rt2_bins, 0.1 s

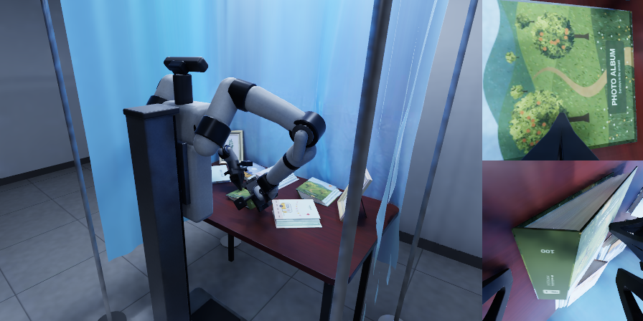R 267 -83 46, 49 60 -63, 3 71 70, 89. L 321 39 31, -27 -58 -77, -96 17 21, 0. Camera -636 -760 626, 72 60 -34, 64 -77 0

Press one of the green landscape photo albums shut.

0 128 128 128 128 128 128 1 128 128 128 128 128 128 255
